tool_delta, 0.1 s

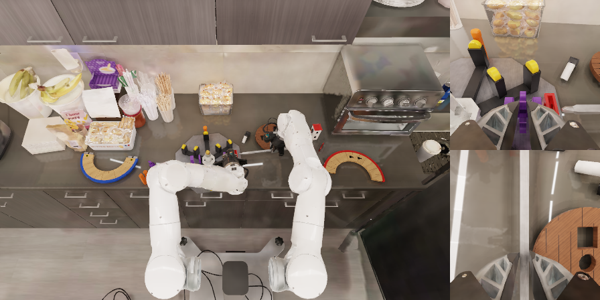R 225 1180 710, -18 98 8, -12 -10 99, 10. L 11 1164 678, -10 57 81, 99 1 12, 8. Camera 1234, 0 86 51, 100 1 0

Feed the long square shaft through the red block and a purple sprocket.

R505500500500500500490 L500500500500500500492
